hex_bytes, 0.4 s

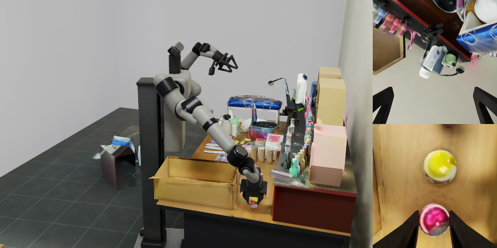R 270 856 1424, 7 96 27, 97 -1 -22, 34. L 260 481 2213, 79 61 -7, -24 41 88, 89. Base. Camera 890, 0 34 94, 100 0 0

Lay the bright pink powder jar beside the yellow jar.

7A37E187E806808810B10800800800800800800021800800800
